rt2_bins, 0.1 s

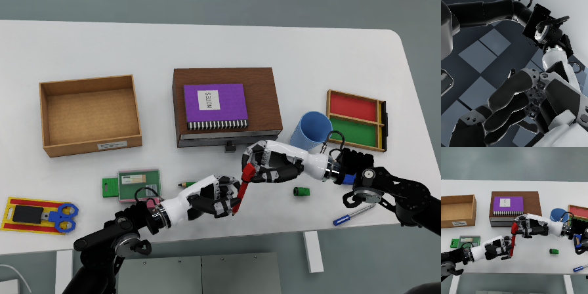R 347 21 199, -34 83 44, 80 50 -33, 19, tips -45 124 183, -48 166 202, -49 123 148, -68 130 138, -87 137 128. L 317 24 139, -9 -75 66, 78 -46 -42, 10, tips 36 117 188, 39 165 199, 43 125 148, 65 130 140, 85 134 133. Camera 136 203 911, 34 -17 -92, -4 -99 17

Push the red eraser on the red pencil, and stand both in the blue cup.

0 128 128 128 128 128 128 255 128 128 128 128 128 128 128 128 128 128 128 128 128 128 128 129 128 130 128 128 128 255 128 128 128 128 128 128 128 128 128 128 128 128 128 128 128
